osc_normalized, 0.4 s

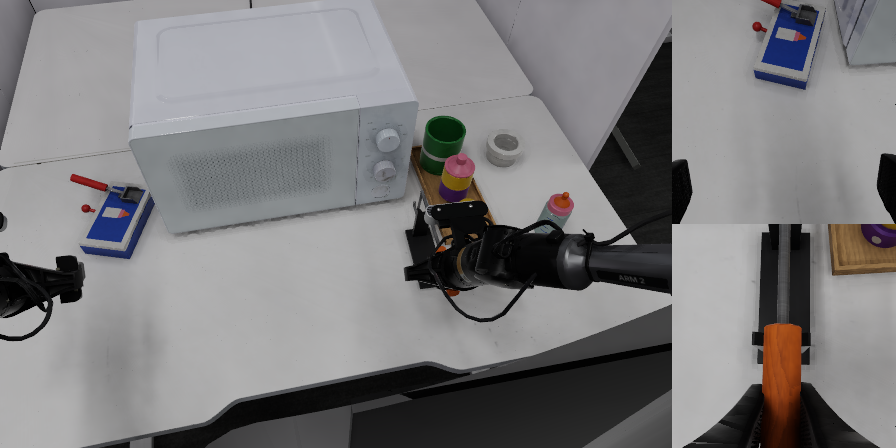R 242 -216 96, 46 0 -89, -6 -100 -3, 18. L 269 349 220, 66 -4 -75, -6 -100 0, 99. Camera -142 37 796, 58 -12 -80, -19 -98 0

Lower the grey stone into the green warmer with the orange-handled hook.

[0.018, 0.054, 0.100, 0.382, 0.111, -0.030, 1.00, 0.000, 0.000, 0.000, 0.000, 0.000, 0.000, -1.00]
